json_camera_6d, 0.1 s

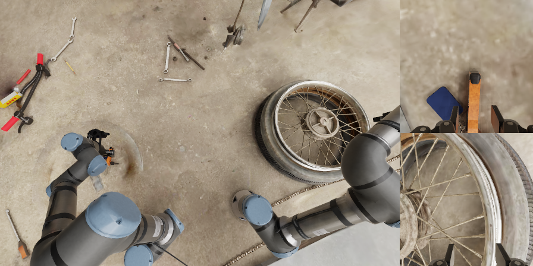R 831 -58 860, -42 16 89, 90 17 40, 50. L -506 123 1026, 0 29 96, 100 4 -1, 42. Camera 1051, 0 -29 -96
{"right": {"position": [0.831, -0.058, 0.860], "rotation": [0.084, -0.973, 0.216, 0.903, 0.166, 0.397], "gripper": 0.050}, "left": {"position": [-0.506, 0.123, 1.026], "rotation": [0.038, -0.956, 0.291, 0.999, 0.036, -0.013], "gripper": 0.042}}

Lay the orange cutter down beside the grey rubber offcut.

{"right": {"position": [0.831, -0.058, 0.859], "rotation": [0.084, -0.973, 0.216, 0.902, 0.167, 0.398], "gripper": 0.050}, "left": {"position": [-0.507, 0.115, 1.001], "rotation": [0.038, -0.957, 0.289, 0.999, 0.036, -0.011], "gripper": 0.042}}
